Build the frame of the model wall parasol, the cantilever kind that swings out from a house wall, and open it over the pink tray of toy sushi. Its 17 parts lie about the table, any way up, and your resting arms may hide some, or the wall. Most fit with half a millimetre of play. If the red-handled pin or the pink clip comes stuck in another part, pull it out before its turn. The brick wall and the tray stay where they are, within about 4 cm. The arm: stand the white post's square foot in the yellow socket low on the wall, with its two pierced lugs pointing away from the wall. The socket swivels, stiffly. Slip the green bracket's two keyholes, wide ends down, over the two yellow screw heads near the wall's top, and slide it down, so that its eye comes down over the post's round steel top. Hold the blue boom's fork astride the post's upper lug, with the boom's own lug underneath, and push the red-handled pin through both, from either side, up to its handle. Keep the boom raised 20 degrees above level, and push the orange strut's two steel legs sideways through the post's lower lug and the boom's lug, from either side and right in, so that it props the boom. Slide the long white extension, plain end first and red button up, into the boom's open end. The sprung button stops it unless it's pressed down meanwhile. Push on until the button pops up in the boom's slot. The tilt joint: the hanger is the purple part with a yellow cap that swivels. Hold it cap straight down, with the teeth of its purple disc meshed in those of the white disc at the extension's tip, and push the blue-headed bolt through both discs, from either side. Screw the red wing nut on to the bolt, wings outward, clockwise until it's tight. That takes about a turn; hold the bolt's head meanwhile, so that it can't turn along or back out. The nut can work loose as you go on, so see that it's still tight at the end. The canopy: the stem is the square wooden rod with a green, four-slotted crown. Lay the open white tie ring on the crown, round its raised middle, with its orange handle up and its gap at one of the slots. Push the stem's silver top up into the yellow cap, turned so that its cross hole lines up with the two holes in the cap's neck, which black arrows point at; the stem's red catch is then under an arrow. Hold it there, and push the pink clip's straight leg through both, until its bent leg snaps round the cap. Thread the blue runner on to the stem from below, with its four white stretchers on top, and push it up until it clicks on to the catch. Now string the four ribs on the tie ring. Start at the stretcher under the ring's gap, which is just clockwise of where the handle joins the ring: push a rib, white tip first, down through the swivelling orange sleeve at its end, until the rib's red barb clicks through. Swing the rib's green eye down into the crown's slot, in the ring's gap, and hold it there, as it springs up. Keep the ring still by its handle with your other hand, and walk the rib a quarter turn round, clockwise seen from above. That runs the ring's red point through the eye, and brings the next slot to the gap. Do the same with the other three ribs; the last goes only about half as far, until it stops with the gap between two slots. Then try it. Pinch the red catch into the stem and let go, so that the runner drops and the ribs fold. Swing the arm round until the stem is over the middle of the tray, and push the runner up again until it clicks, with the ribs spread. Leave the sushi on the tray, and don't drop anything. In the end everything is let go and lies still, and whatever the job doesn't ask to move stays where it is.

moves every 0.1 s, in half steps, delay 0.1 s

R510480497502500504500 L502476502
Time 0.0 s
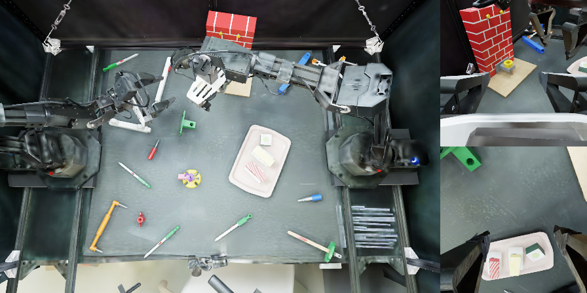C577 R500682329504600493563503578062 L467676338584525549451493587062

R521458492503500508500 L504450502502500496500
R538422486506502517500 L512416505505500487500
R546398483508500523500 L521390510511500477500
R563390477509500525500 L521374510513500473500
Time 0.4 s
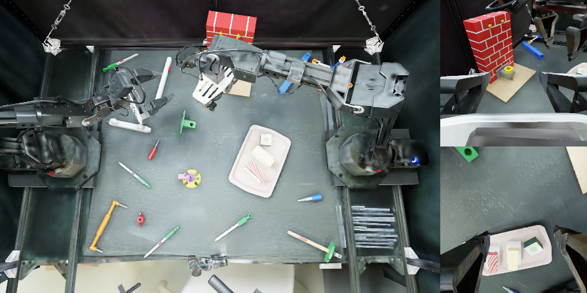C577 R505675327499600495563505578062 L468666338585519549451494587062

R573390474509502527500 L517366510515498469500
R584398469509502527500 L511364507516498467500
R590408467509502527500 L508362505516500465500
R586430469509502525500 L504372500513500469500
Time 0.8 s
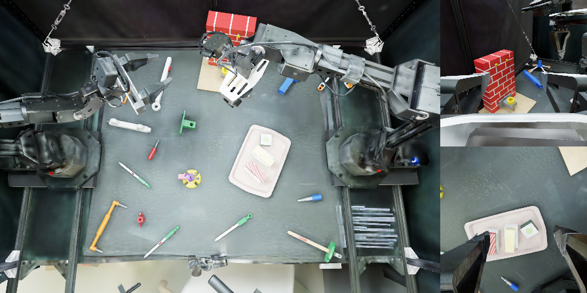C577 R519658322484599500562510578062 L469645339586500551449496586062

R577448472508500523500 L500388498513500473500
R571458475506500521500 L498398500511500475500
R544474485503502512500 L500430498508500485500
R546484485505502513500 L498430496508500485500
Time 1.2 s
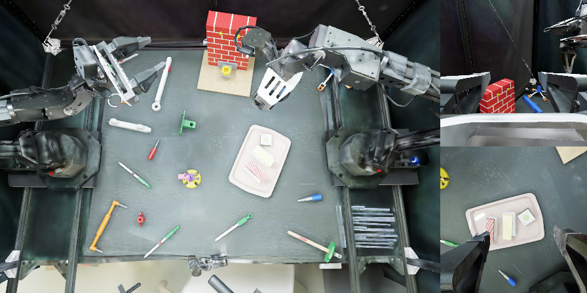C577 R531650318474596504560514579062 L468631339585487551449498586062

R556486482504502515500 L494422495508500481500
R571482477506502519500 L491408493511502477500
R546488485505502513500 L497432494510502485500
R546498485505502513500 L493430493510500485500
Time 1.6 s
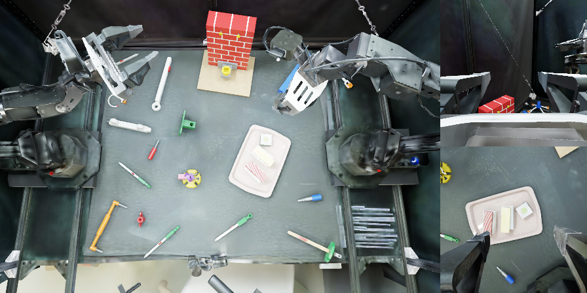C577 R542646314464593507559517579062 L466618338583476549449499586062

R556506482504502515500 L487422493508500481500
R569504475506502519500 L481408492511500477500
R544502485502502514500 L489434493508500485500
R540512486503502512500 L487434491508500485500
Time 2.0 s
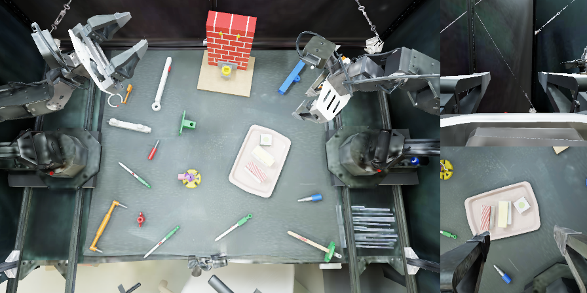C577 R553646310455589511557520579062 L463607337580466549449501586062

R546522483502502514500 L481424490508500481500
R556526482504502517500 L477412486510500479500
R518516500507502511500 L474408483511500477500
R480506520510500503500 L470410481511502477500
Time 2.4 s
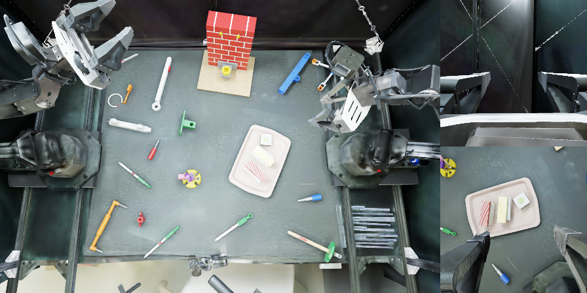C577 R561648307447584514556522580062 L459596336576455547448503585062

R461502530510500499500 L468412480512502479500
R444500536514500499500 L464414480512500479500
R431492541518498502500 L462416482510500479500
R425490540520498502500 L460418484510500479500
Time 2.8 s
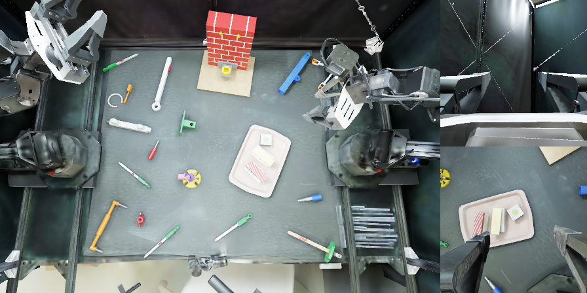C577 R554649313447582520555515582062 L452583332570444544449504586062

R419490542520498502500 L460422482510500479500
R415490541522496502500 L456420479510500479500
R411490541522494504500 L454420479511500477500
R410492537522492504500 L454426479510500479500
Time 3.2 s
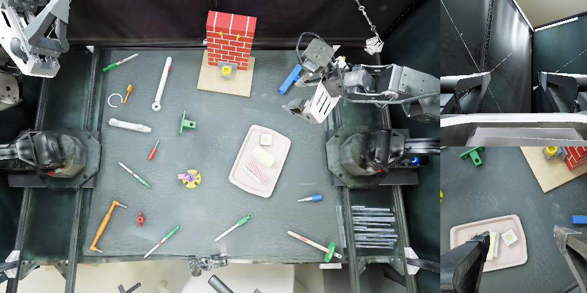C577 R542648319445579529552505585062 L444571329562433541449505586062

R408494530522490504500 L456432479508500481500
R406496528522490504500 L458438479508500483500
R405496522523488507500 L475456485505500488500
R404498516523488507500 L491476491503500494500
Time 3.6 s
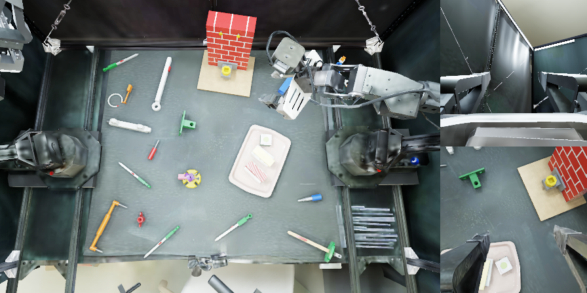C577 R528648324442574535546494589062 L436561326555425538450507586062

R404500512521486506500 L502488496
R405500508519484508500 L502490498
R405504504519484508500 L502490500
R405506502519484506500 L504492498
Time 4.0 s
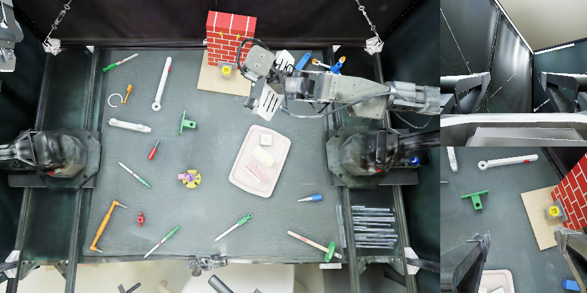C577 R513650325437567538538484591062 L436561325554425538450507586062

R406508494519482506500 L506492501
R413510489517482506500 L504492498
R423510488513484507500 L506492501
R435506487509488507500 L504492500
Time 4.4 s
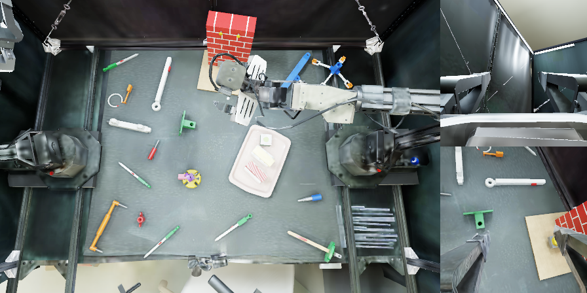C577 R499653324432562538528474593062 L436561325554425538450507586062

R447502490507490507500 L506492499
R455502489506492505500 L506492501
R463500492506492505500 L504492500
R467498490504494504500 L506492499
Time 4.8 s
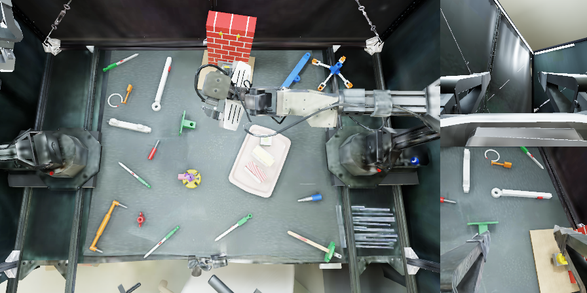C577 R493655322429560536522470593062 L436561325554425538450507586062

R473500493504494504500 L506492499
R473496493502496504500 L506492501
R473496493501496506500 L504492500
R475498491502496504500 L506494501
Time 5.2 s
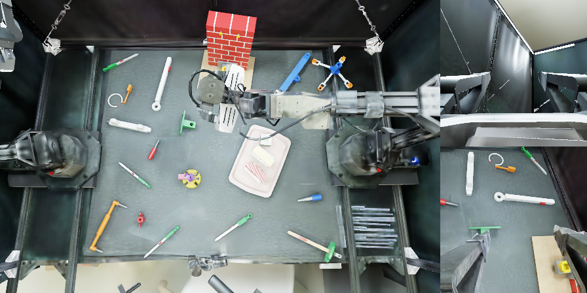C577 R490656321428559536520468593062 L436561325554425538450507586062

R477496493502496504500 L506492499
R483494494 L506494501
R486492499 L506494501
R490490499 L506494501
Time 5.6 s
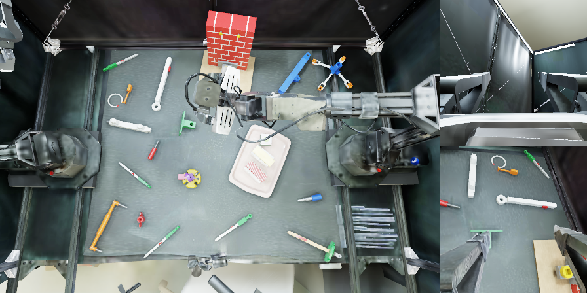C577 R488657320427559535518468593062 L436561325554425538450507586062

R490490499 L506492499
R490490501 L506494499
R490490499 L504492498
R490490499 L506492501
R492492499 L506494499
R492492499 L506494499
R490490499 L506492501
R490492499 L506494501
R492492499 L506492499
R490492499 L506494501
R492492499 L506494501
R490492499 L506492501
R490492499 L506494499
R492492499 L506492499
R490492499 L506494501
R490492499 L506494501
R492492499 L506494499
R490492497 L506494501
R490492499 L506494501
R490492499 L506494501
R492490499 L506494501
R490492497 L506494501
R492492499 L506492501
R494494497 L506494501
R490496477492498503500 L506494501
R489502453483498504500 L506494501
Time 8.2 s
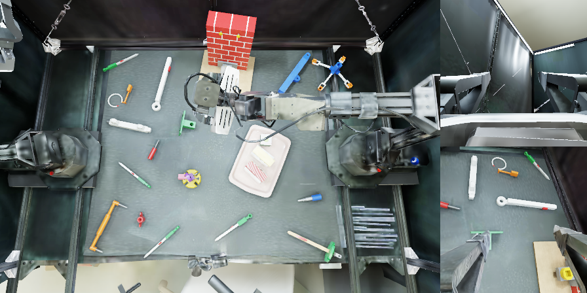C577 R487657320427559534518469593062 L436561325554425538450507586062

R485502430475496503500 L506494501
R483502416471496505500 L506494501
R486500428473496505500 L506494501
R486500428474498503500 L506496501
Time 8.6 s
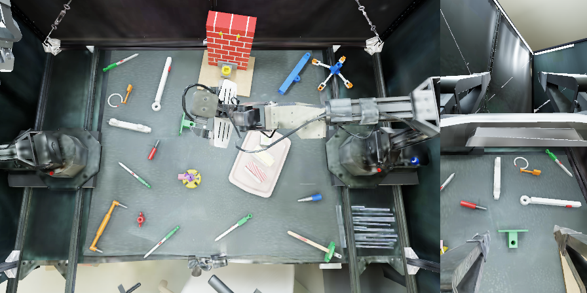C577 R486658307425562524516482597062 L435560325554425538450507586062

R486498424472498503500 L508496501
R486498420472496503500 L508496501
R489496414470496503500 L508496501
R493498415470498501500 L508496501
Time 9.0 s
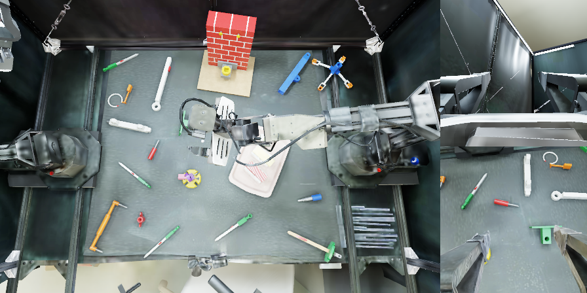C577 R484659293424564512514498599062 L435560325554425538450507586062

R493496417472496501500 L506496501
R497496417472496499500 L508498501
R498494423472496499500 L508496501
R497492431476498499500 L508498501
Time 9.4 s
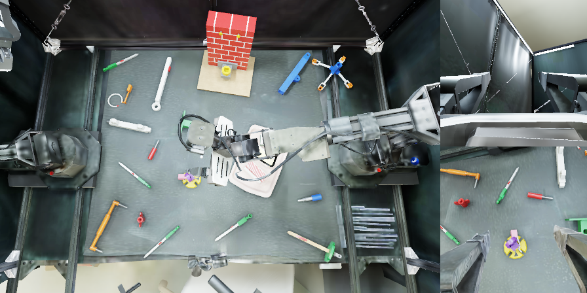C577 R485659279425566499511514598062 L435560325554425538450507586062

R498494447480498500500 L510498501
R499494456484498500500 L508498501
R498494464486500499500 L508498501
R497492470490500499500 L508498501
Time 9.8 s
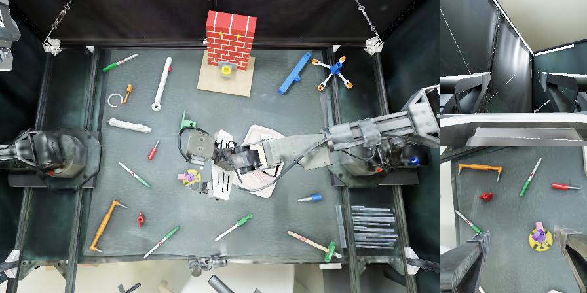C577 R485659270426567492510523597062 L435560325554425538450507586062

R497492474490500501500 L508498501
R496492477492500501500 L508498501
R496492479492500501500 L510498501
R498492482492500501500 L508498501
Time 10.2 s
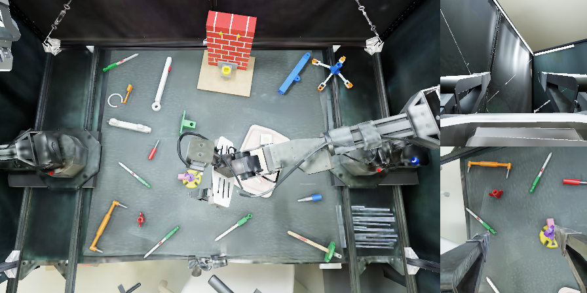C577 R485659267426567489510527596062 L435560325554425538450507586062

R498494482494498501500 L508498501
R498492486494500501500 L508498501
R497492490 L508498501
R494492497 L510498501
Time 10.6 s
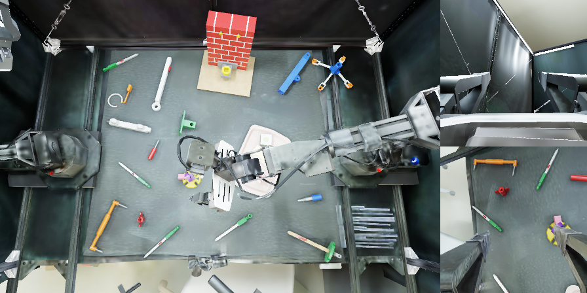C577 R486659264427567487510529595062 L435560325554425538450507586062

R494494497 L508498501
R494492499 L508500501
R494492501 L508498501
R494492499 L508498501
R496494500 L510498501
R494492499 L508498501
R494492499 L508496501
R494492501 L508498501
R496494500 L508498501
R494494499 L508498501
R496496502 L508498501
R496496502 L510498501
R496494500 L508498501
R496494500 L508498501
R496496500 L508498501
R496496502 L510498501
R496494500 L510498501
R496494500 L508498501
R496496502 L508498501
R496494502 L506496501
R496494500 L508498501
R496494500 L508498501
R498496502 L508498501
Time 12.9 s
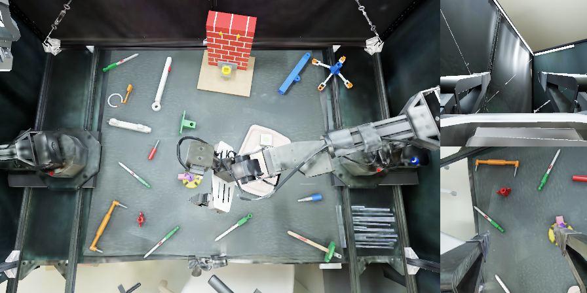C577 R485658264427567486510530595062 L435560325554425538450507586062

L508498501
L510498501
R526498497501498492500 L506496501
R553500490502496484500 L508498501
R578498488502494480500 L508498501
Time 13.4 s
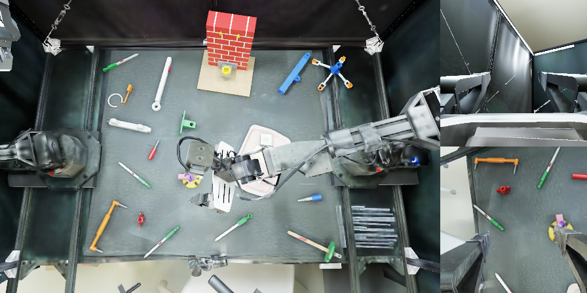C577 R488659264429570486511530595062 L435560325554425538450507586062

R590500485504492478500 L508498501
R588502487504492478500 L506496501
R589506491505492476500 L508498501
R591508492507490477500 L508498501
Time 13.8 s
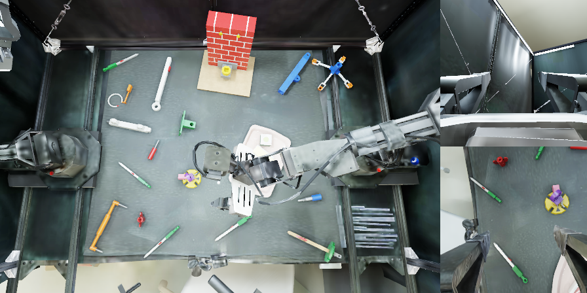C577 R502658261439578485511527596062 L435560325554425538450507586062

R593508494505492476500 L508498501
R567506495504494484500 L510500501
R568506499504492484500 L508498501
R578508500504492480500 L508500501
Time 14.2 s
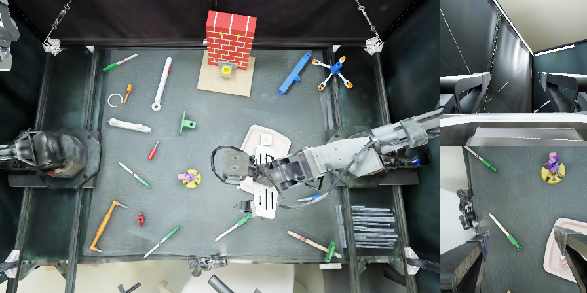C577 R514658260448584485510524597062 L435560325554425538450507586062

R591510500505490476500 L508500501
R567510497504492482500 L510500501
R566510501506492483500 L508500501
R574510502506492481500 L508498501
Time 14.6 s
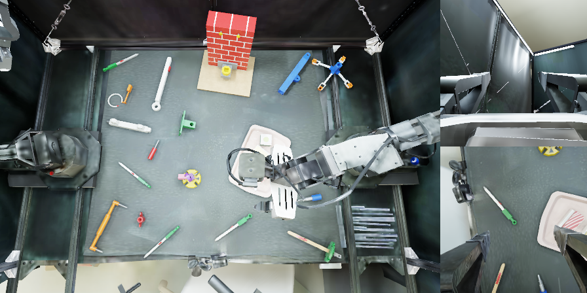C577 R526658260458589485509521597062 L435560325554425538450507586062

R578512502506492481500 L508500503
R568510501504492482500 L510502501
R556510504503494486500 L510502501
R546512503503494486500 L508502503
